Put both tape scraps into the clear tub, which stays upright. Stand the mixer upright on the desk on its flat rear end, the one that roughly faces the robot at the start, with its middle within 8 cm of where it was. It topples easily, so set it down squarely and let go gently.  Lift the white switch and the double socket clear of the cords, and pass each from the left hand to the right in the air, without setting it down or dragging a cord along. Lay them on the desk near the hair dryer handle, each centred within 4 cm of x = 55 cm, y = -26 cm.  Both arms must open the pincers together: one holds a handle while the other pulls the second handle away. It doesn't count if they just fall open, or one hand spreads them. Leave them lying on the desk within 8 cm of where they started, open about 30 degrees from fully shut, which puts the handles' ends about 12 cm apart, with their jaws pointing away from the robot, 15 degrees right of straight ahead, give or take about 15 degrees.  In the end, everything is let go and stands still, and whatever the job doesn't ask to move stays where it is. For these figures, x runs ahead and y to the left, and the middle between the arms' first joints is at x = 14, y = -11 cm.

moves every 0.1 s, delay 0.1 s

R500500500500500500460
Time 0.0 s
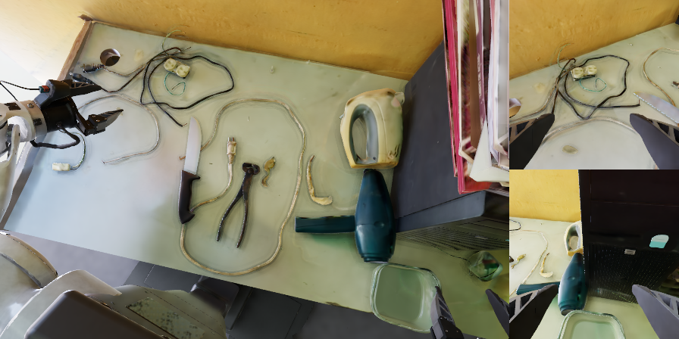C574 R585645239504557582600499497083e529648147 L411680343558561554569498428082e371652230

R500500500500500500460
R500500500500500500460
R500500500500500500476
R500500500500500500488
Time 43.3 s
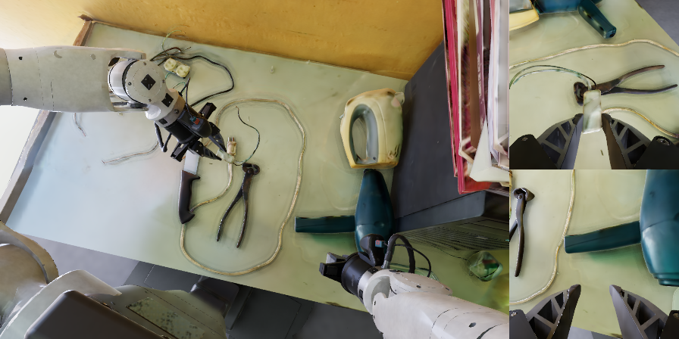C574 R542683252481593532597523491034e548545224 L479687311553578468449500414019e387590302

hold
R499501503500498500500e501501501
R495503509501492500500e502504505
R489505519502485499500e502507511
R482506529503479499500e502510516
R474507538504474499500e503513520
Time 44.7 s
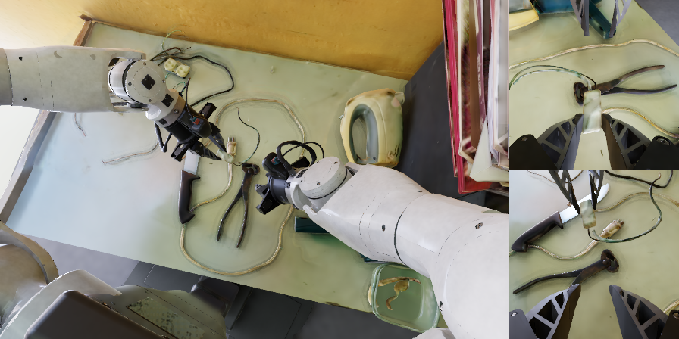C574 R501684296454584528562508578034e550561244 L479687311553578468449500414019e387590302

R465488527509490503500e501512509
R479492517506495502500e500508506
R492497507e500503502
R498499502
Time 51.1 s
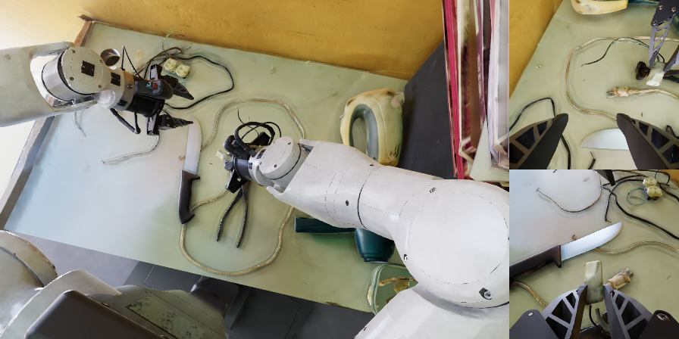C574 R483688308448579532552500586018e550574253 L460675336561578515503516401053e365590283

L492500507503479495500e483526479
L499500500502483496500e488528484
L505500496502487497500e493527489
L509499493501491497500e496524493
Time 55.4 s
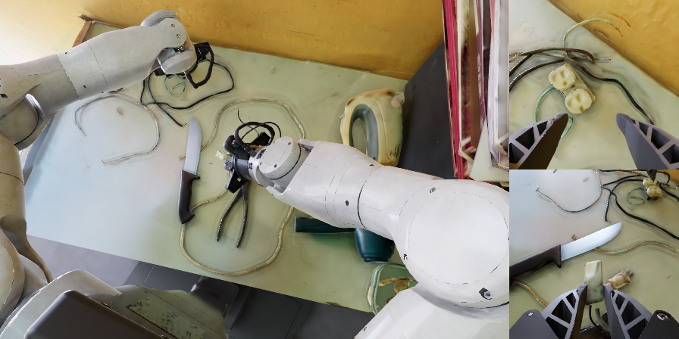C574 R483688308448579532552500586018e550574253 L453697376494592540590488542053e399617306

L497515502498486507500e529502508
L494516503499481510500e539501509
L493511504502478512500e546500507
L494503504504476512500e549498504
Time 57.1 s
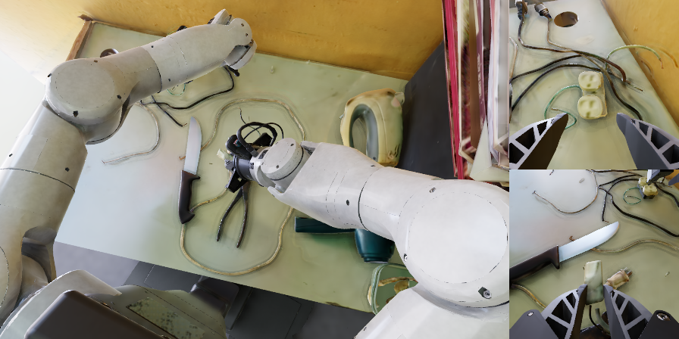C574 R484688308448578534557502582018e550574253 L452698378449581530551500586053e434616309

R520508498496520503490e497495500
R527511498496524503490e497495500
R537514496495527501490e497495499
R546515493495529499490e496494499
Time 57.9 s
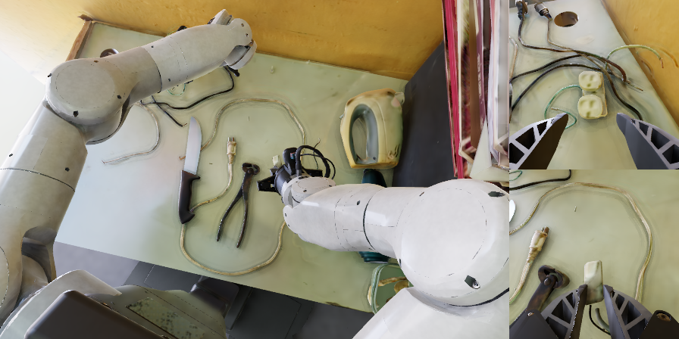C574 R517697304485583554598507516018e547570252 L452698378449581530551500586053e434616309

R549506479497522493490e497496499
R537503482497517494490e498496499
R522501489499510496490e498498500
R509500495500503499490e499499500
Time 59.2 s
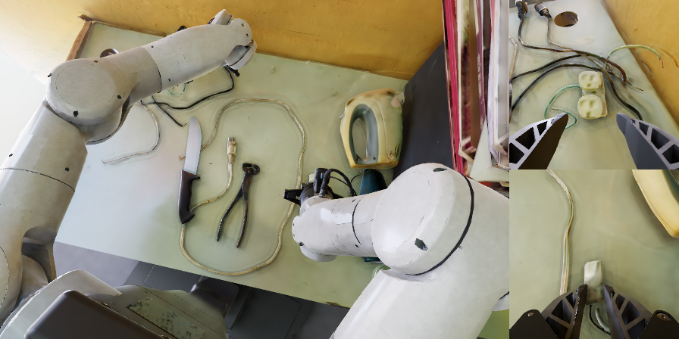C574 R536708296509585552599499486018e544575257 L452698378449581530551500586053e434616309

hold
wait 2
R501500500500500500514
R501500500500500500510
R500500500500500500507
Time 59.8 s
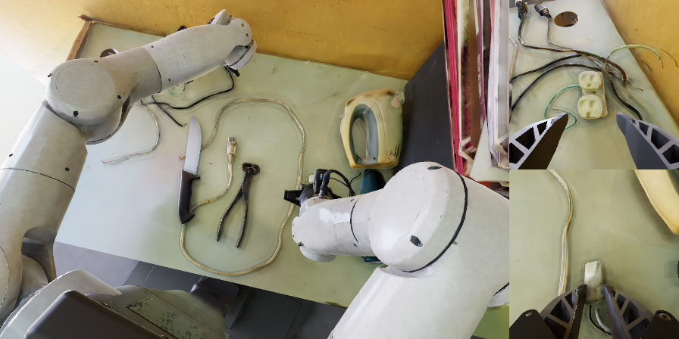C574 R536708296509585552599499486023e543575258 L452698378449581530551500586053e434616309

hold
hold
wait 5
R500491498e499491496
R499472491e499472486
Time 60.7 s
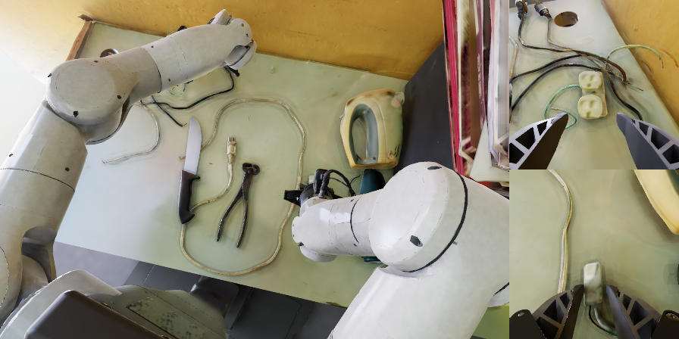C574 R536708296509585552599499486027e543574257 L452698378449581530551500586053e434616309

R498457484e498458477
R498463485e498464478
R499482493e499483489
R501495498
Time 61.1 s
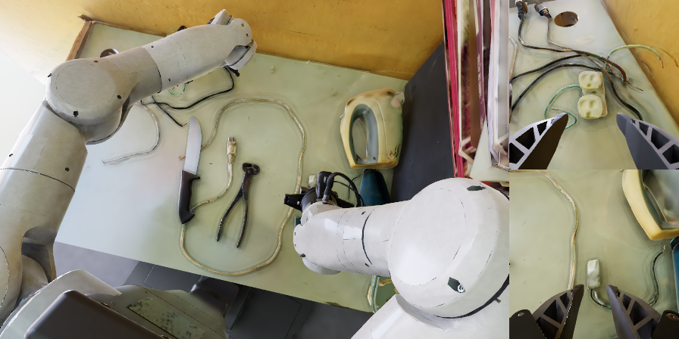C574 R535695291508585552599499486027e542563251 L452698378449581530551500586053e434616309

hold
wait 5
L494510504e503505498
L484527510e509516494
L480531510e510519493
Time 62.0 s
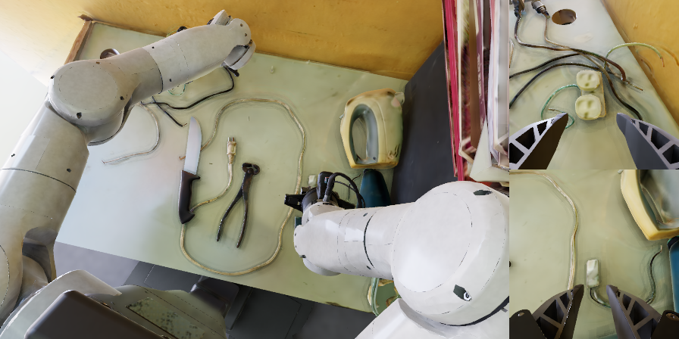C574 R535694291509585552599499486027e543562250 L451702379450581530551500586053e435617308

L487516505e505510496
L496502503
hold
hold
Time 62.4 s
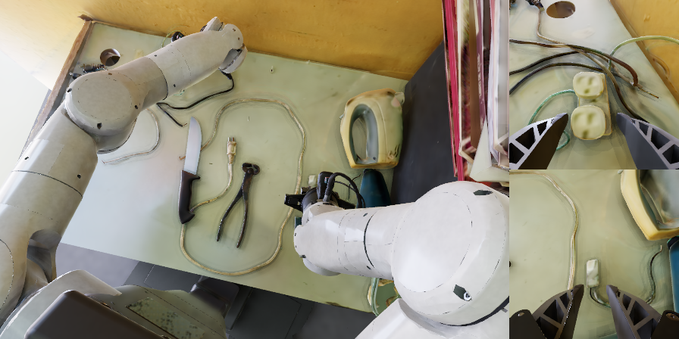C574 R535694291509585552599499486027e543562250 L447708381449581530551500586053e437621307

hold
R500500500500500500526 L500500500500500500460
R500500500500500500526 L500499500500500500460
R500500500500500500515 L500499500500500500461
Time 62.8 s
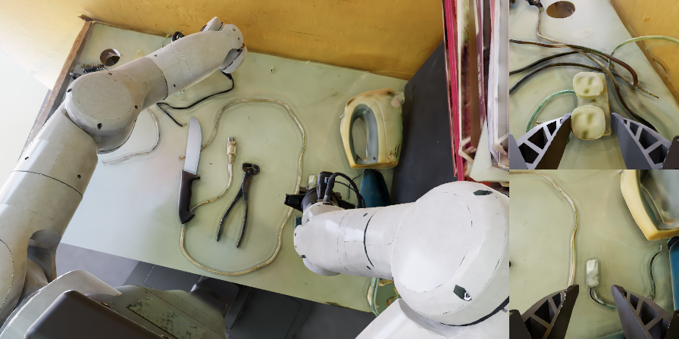C574 R535694291509585552599499486044e543562250 L447708381449581530551500586036e437621307

L500499500500500500469
L500499500500500500469
L500499500500500500469
L500500500
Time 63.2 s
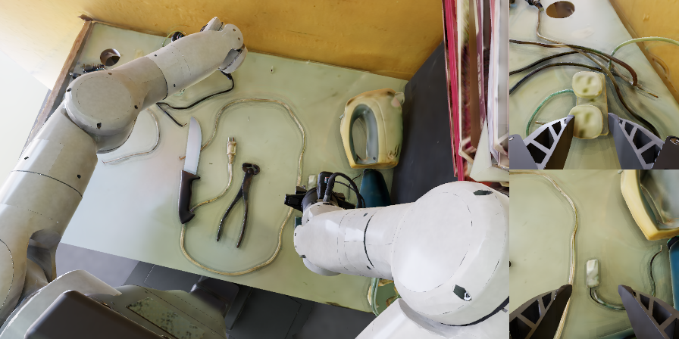C574 R535694291509585552599499486053e543562250 L447707381449581530551500586032e437621307

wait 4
L501497499e497497501
L504487496e492491504
L508475493e487483507
L513469491e485479507
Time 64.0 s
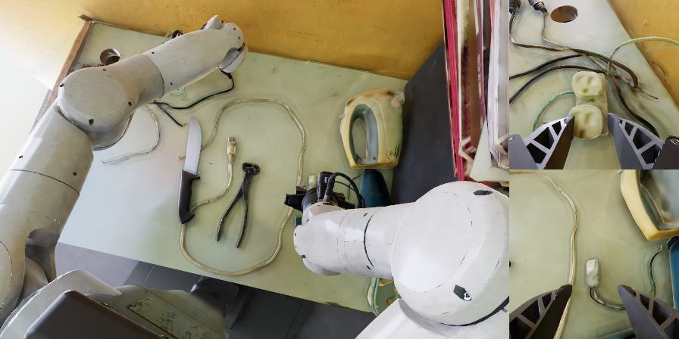C574 R535694291509585552599499486053e543562250 L447704379448580530550501586032e435619308

L513470490e487481506
L509479493e490487504
L505491497e496495501
L502498499
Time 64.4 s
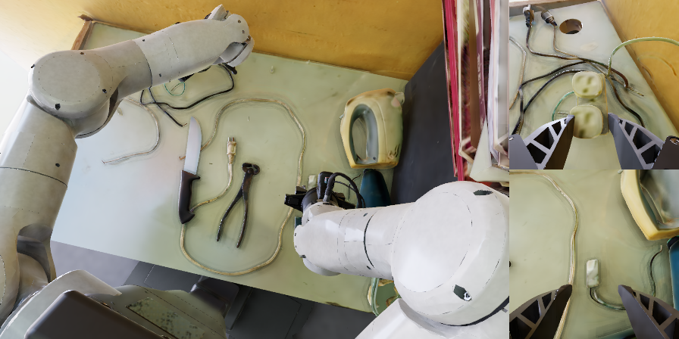C574 R535694291509585552599499486053e543562250 L451694376449580530551500586032e430612310

L500500500
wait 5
L500501501500503500490e498500500
L501503501498510501490e491500501
L502504500495520503490e484501501
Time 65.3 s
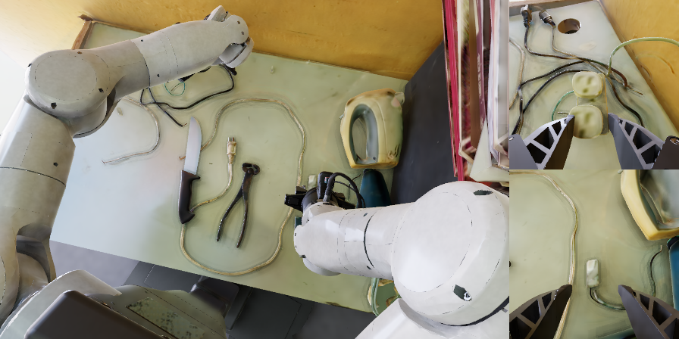C574 R535694291509585552599499486053e543562250 L451694377450581532554501584032e428612310

L506507497493528503490e476501501
L510509491491534503490e470501500
L515507486490537503490e467501499
L519504480491538502490e466501497
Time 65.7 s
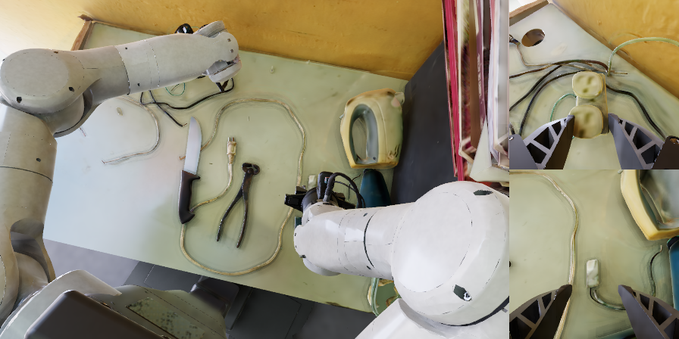C574 R535694291509585552599499486053e543562250 L453696376462582543584512553032e418612311

L520501475492538501490e465500496
L519499471493535501490e468499495
L516496472494530501490e474499494
L512496476496523501490e480500495
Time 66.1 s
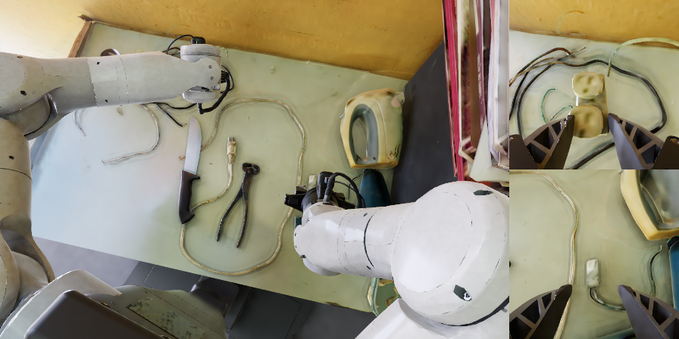C574 R535694291509585552599499486053e543562250 L460696367484586548598517501032e405612309

L508497484498513501490e489500497
L504500492499505500490e497500499
L501501498
hold
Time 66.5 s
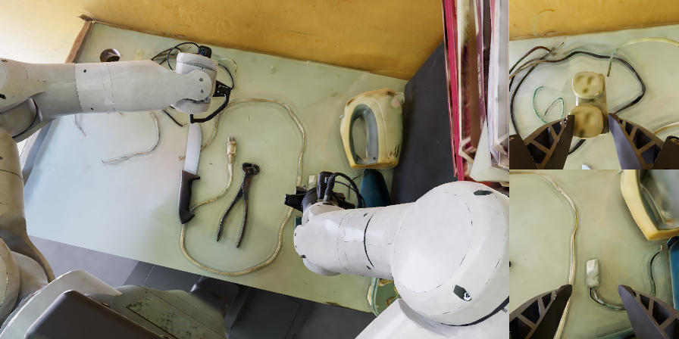C574 R535694291509585552599499486053e543562250 L463694361492587548597518484032e400612308

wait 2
L500501500e500499500
L501501502501502498490e498497500
L503500506504504496490e494494499
L503500507505505494490e490492498
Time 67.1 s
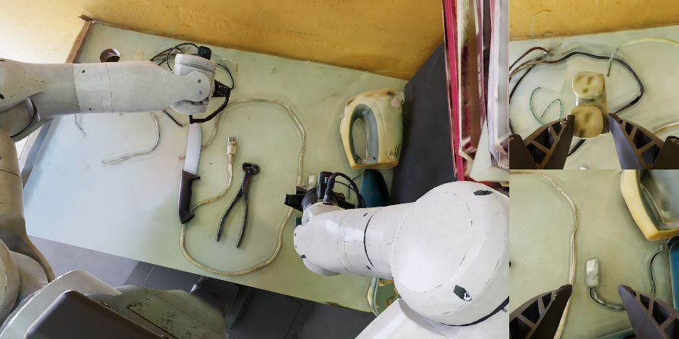C574 R535694291509585552599499486053e543562250 L464695362495587549597516483032e399611307

L506500505506507492490e488491497
L507499505507509491490e485489495
L509500500506512489490e483488494
L510499496506514488490e481487493
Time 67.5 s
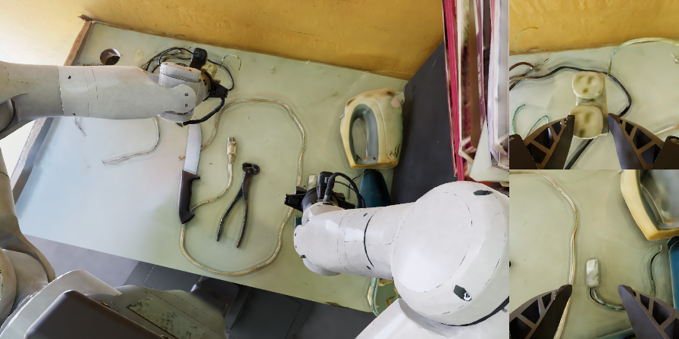C574 R535694291509585552599499486053e543562250 L467695364513581557596505472032e394607306

L511498489505515488490e481488491
L514496481504517487490e481489490
L514495474503518486490e480490489
L514494467501518486490e481491488
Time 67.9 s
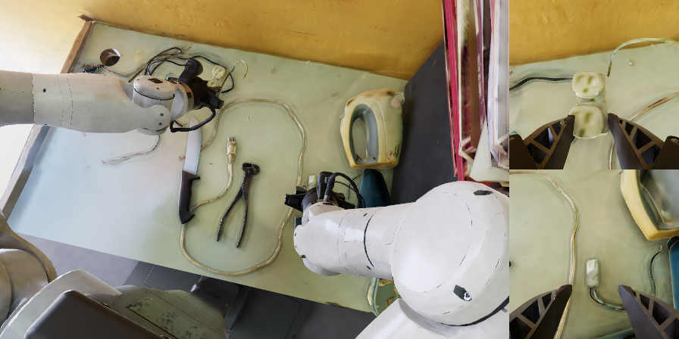C574 R535694291509585552599499486053e543562250 L473694359542571556586489449032e386602302

L513492461500518487490e482492488
L512490458500517487490e484494489
L511490457500515488490e486495489
L509490460499514489490e488497490
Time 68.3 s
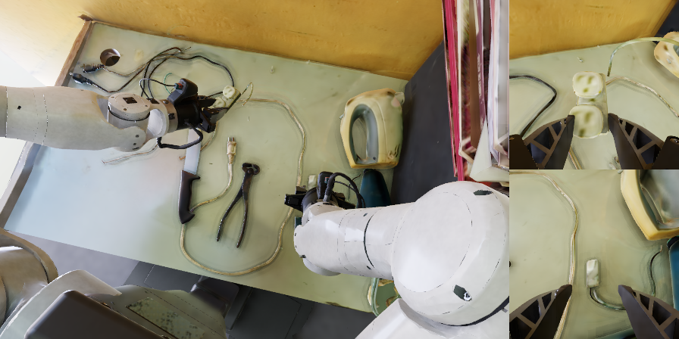C574 R535694291509585552599499486053e543562250 L479690343568559542566475429032e378599297

L507490465498512491490e490498492
L504492475499508494490e492498494
L503494484500505496490e496499496
L501498494e498500499
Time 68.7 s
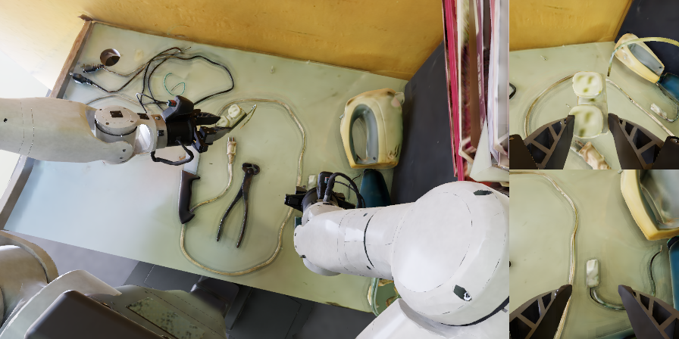C574 R535694291509585552599499486053e543562250 L481686330581551530551467420032e374599294

hold
hold
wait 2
L503499500501502500490e503499502
L512497500504509500490e512495509
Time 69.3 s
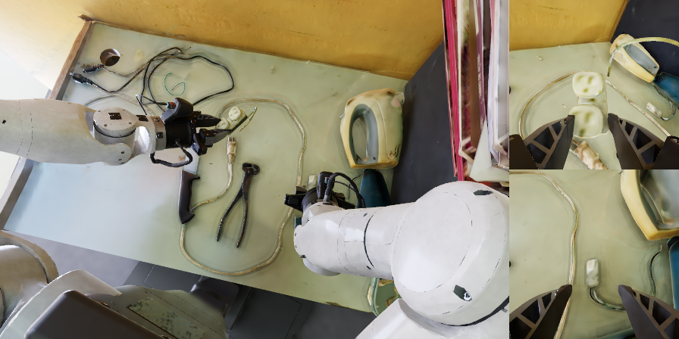C574 R535694291509585552599499486053e543562250 L482686328582550528549466419032e375598295

L524495498508519500490e524491518
L531494496512527501490e536486523
L533496492515534503490e546482525
L531498488516539506490e553479523
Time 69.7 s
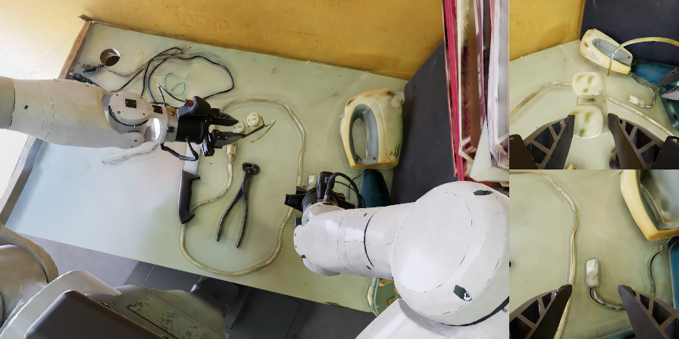C574 R535694291509585552599499486053e543562250 L493684325587548506519478404032e386594302

L525500487516541509490e558478518
L517501488516542511490e561478512
L508503492516540513490e560479506
L502502498515535514490e555481500
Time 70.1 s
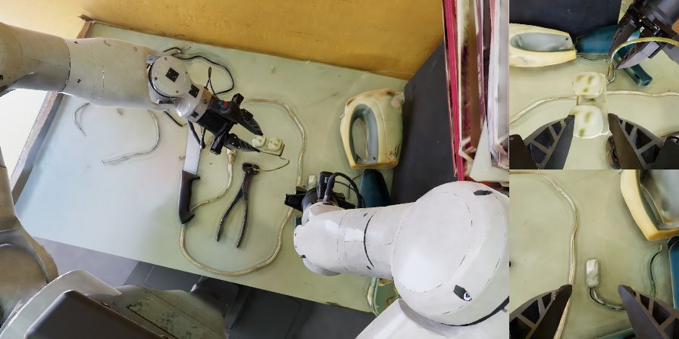C574 R535694291509585552599499486053e543562250 L502684316570563466458497409032e410586309

L498500503513529514490e546485496
L497498506511522511490e535489495
L498498506507513507490e521493496
L499499505503504503490e508498498
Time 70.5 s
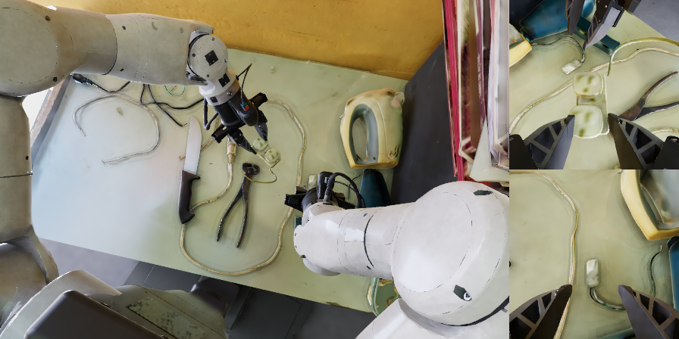C574 R535694291509585552599499486053e543562250 L502685316542579455426500432032e428580308

L499500503
L499500502
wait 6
R497500500500499501500e504500498
R489497500499496504500e516500489
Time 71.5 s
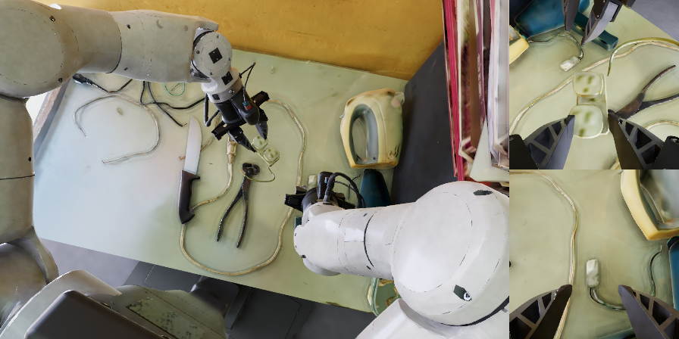C574 R535694291508585552599499486053e544562249 L501685317539581456425500434032e429579307

R481491501499493508500e531500477
R477483505502490510500e542502466
R479476509505488509500e546506457
R485471512507488506500e545511452
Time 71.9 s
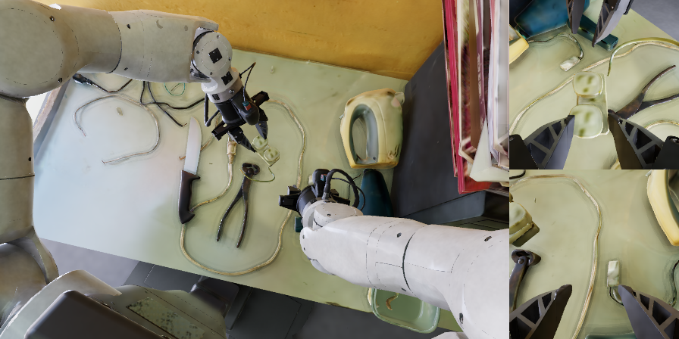C574 R528690292493585552600509499053e556563239 L501685317539581456425500434032e429579307

R493468514509489503500e540515450
R500469514510491501500e532516453
R505474512509494499500e523515462
R505483508506496499500e513510476
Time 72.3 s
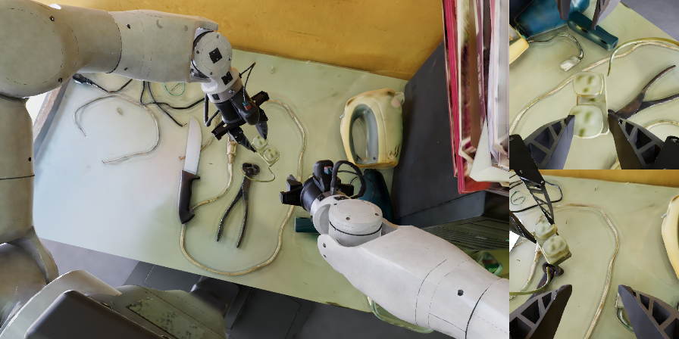C574 R526678296481578559598511516053e571568221 L501685317539581456425500434032e429579307

R501492504e505504491
R500497502
hold
hold
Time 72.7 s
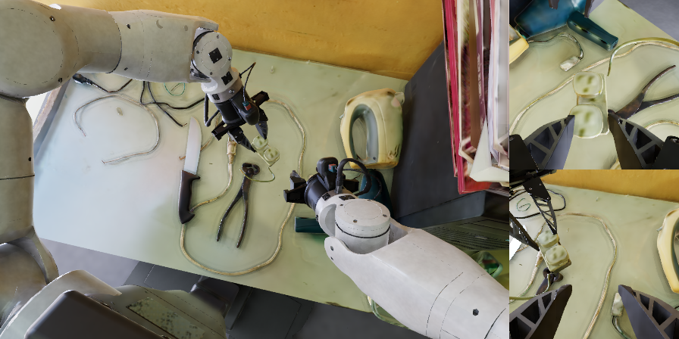C574 R527675298480576562598510519053e574571215 L501685317539581456425500434032e429579307

hold
R495499503500497500500e500502502
R484499507501490500500e502508505
R473500510502482500500e505516508
R468501512503477499500e507523509
R472502512503476497500e508527509
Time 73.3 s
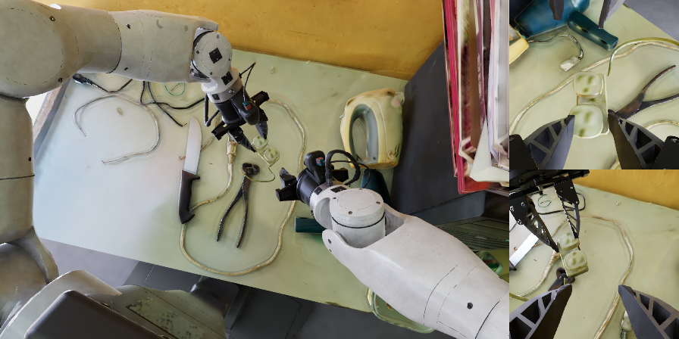C574 R519675301469575558592508538053e576575217 L501685317539581456425500434032e429579307

R479503510502479496500e507528508
R489504510501483496500e506526506
R496505508501488496500e504522504
R500504506500494497500e503514502
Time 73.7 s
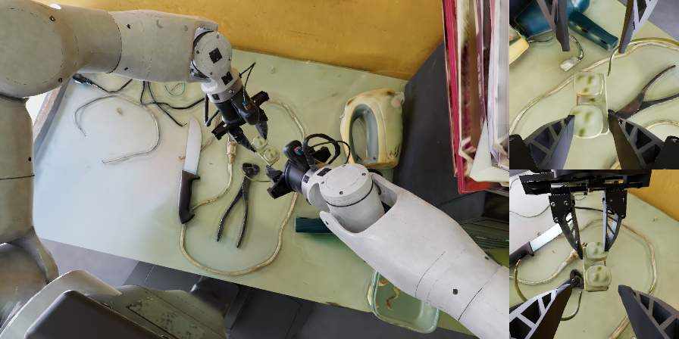C574 R511676304458576549577501564053e578584220 L501685317539581456425500434032e429579307

R499502502e501506501
hold
hold
hold
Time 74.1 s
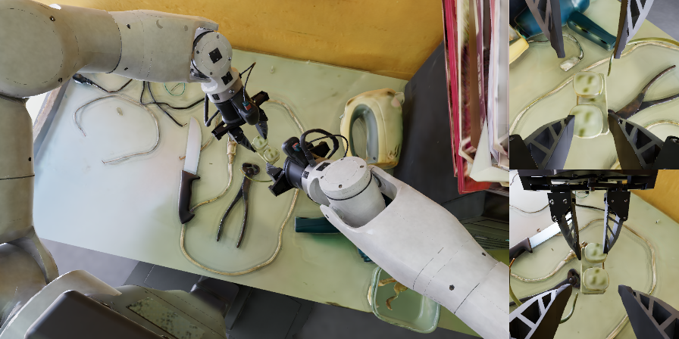C574 R511677305458577548575500567053e578588221 L501685317539581456425500434032e429579307

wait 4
R496508504500502500500e498503508
R488524511500504500500e492508525
R485528511500504500500e490510529
R492517504e494506515
R499505500
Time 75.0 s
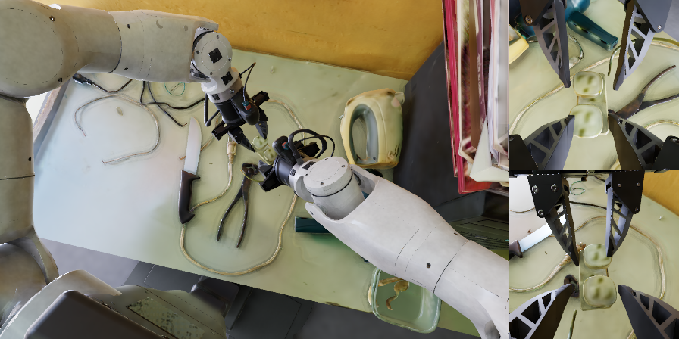C574 R507684309460577549578500563053e576590228 L501685317539581456425500434032e429579307

hold
hold
hold
R500500500500501500460
R500500500500501500460
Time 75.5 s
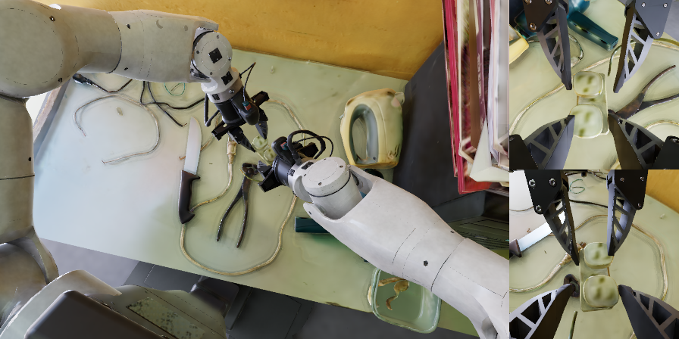C574 R507685309460577550578500563046e576590229 L501685317539581456425500434032e429579307

R499500500500500500460
R498500499500499501468
R498500499500499501468
R499500499500500500468
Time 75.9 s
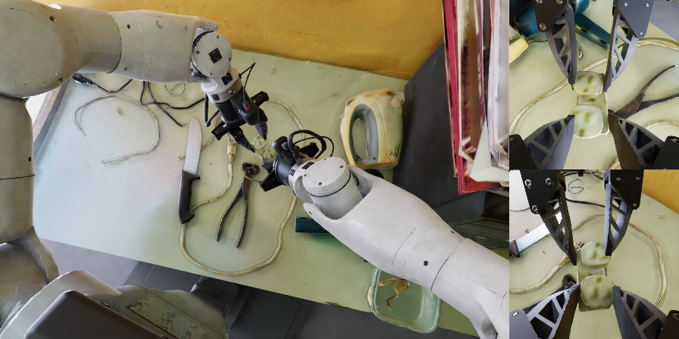C574 R508685309461577550578499562033e576591229 L501685316539581456425500434032e429579307

hold
hold
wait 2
L501500501500500500515
L501500501500500500515
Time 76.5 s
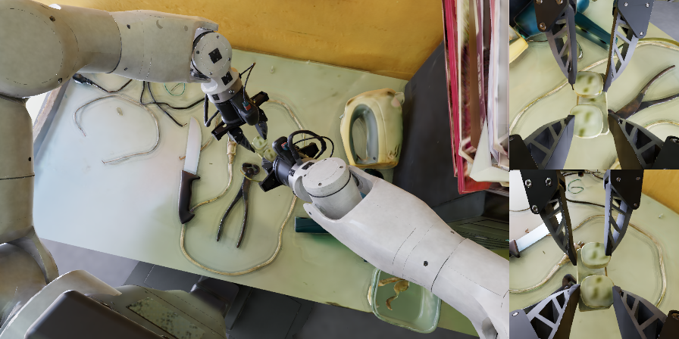C574 R508685309461577550578499562033e576591229 L501685316539581456425500434033e429579307

L500500500500500500512
hold
R501500502
R501500502
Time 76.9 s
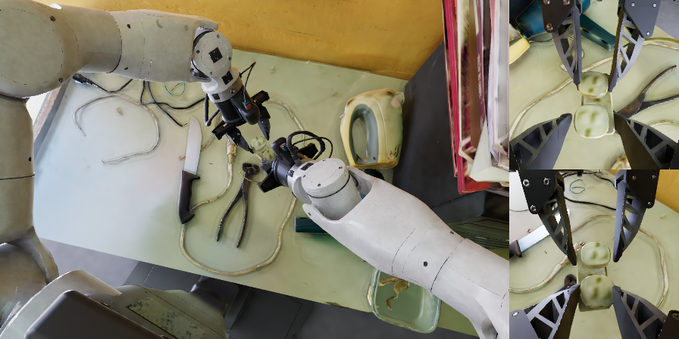C574 R507685309460577550578500563033e576591229 L502684317540581456425500433045e429579307

R502500502
hold
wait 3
L496489505e499492497
L489467514e497478492
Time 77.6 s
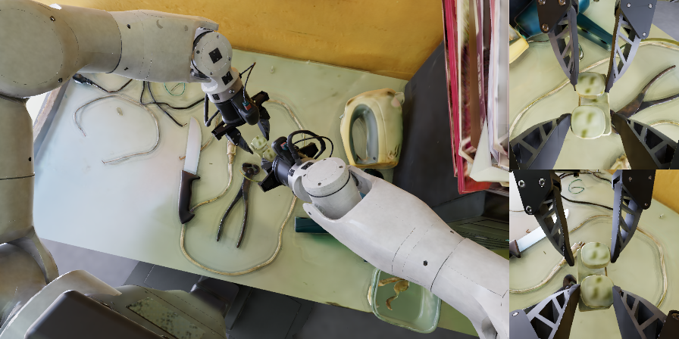C574 R507685309460577550578500562033e576591229 L501684317539580455425500434045e429578307

L488461517e497474490
L494479511e499486494
L498497503
hold
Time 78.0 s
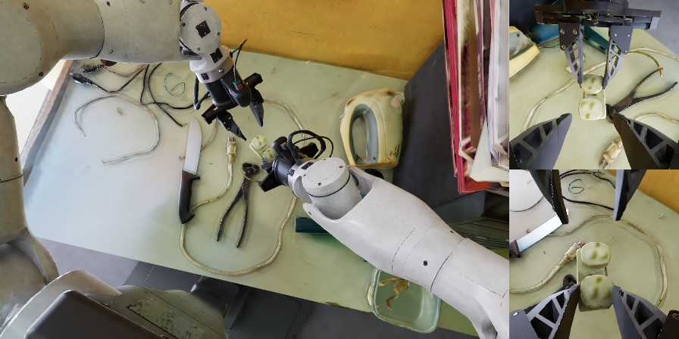C574 R507685309460577550578500563033e576591229 L497673321539581456425500434045e428572304

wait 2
R503501500500502501490e501500499
R511502500500509502490e502499495
R525505500500519502490e503497491
R537509495499526501490e504496489
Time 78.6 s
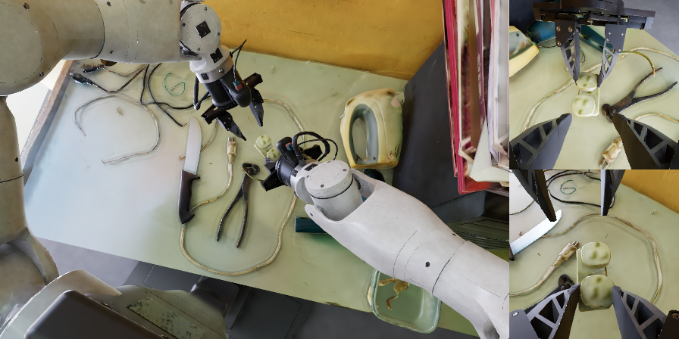C574 R511686310464576554584501554033e576590228 L497673321539581456425500434045e428572304

R548514487497531500490e505496486
R555517478495534499490e505496485
R556518469493533498490e505496485
R551517464492530497490e504497486
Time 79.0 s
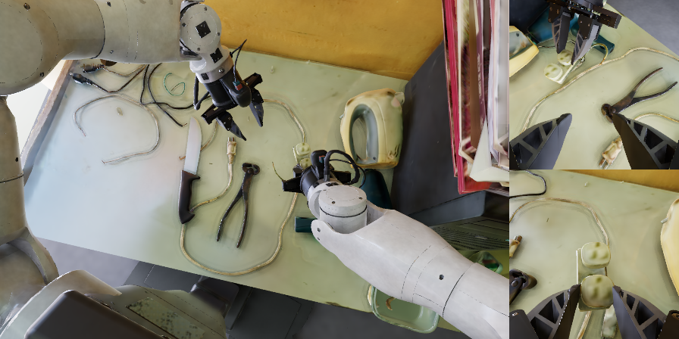C574 R532692304492580560599502510033e578589223 L497674321539581456425500434045e428572304

R541514465493524496490e503498490
R524508475495515497490e502499494
R508503489498506499490e501499497
R501500498
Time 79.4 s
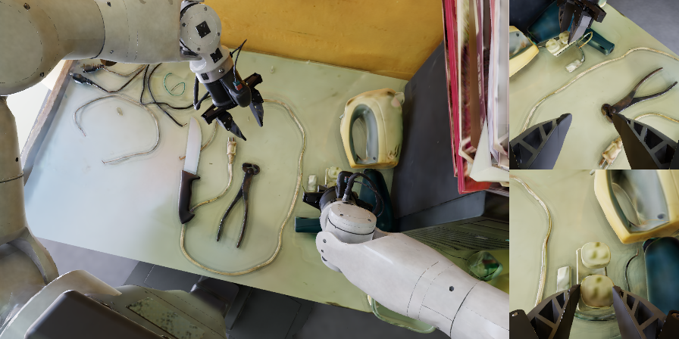C574 R546696292513584552598497481033e579588219 L497674321539581456425500434045e428572304

hold
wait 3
R501509500e499503506
R501526500e496510517
R500532498e495513520
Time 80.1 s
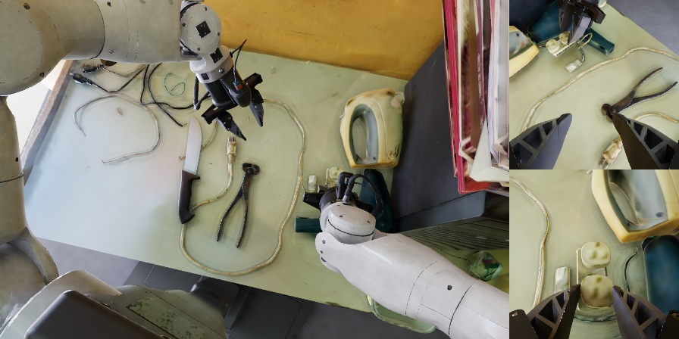C574 R547699293513584553598497480033e579589220 L497674321539581456425500434045e428572304

R499519497e497508511
R499506499
hold
hold
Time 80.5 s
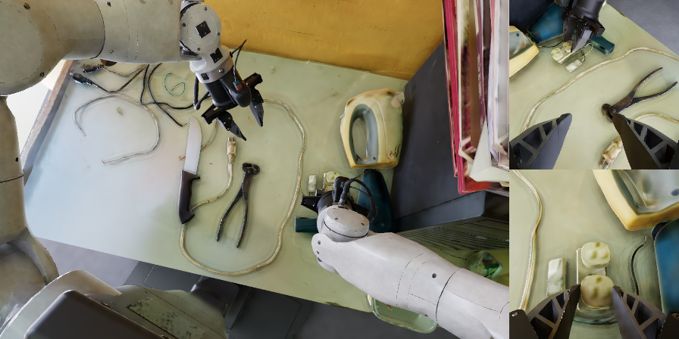C574 R547705292513584552598497480033e578592225 L497674321539581456425500434045e428572304

hold
R500500501500499500514
R500500501500500500514
R500500500500500500511
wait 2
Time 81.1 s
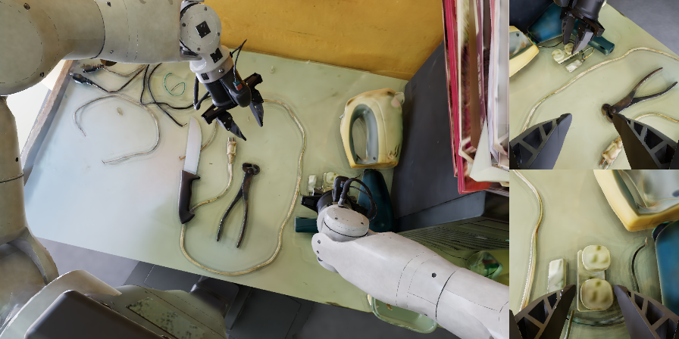C574 R546705292513584553598497480045e578592224 L497674321539581456425500434045e428572304

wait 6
R500492496499500500500e503497491
R499473488e509492470
R496456486e511491455
R494460491e508494462
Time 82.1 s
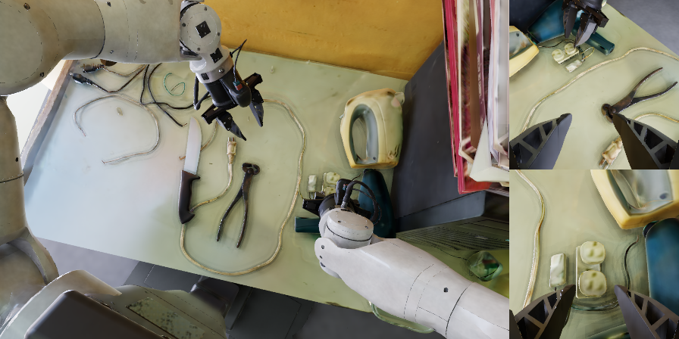C574 R546699288513585551598497480045e580590218 L497674321539581456425500434045e428572304

R495479498e503497482
R499494501
hold
hold
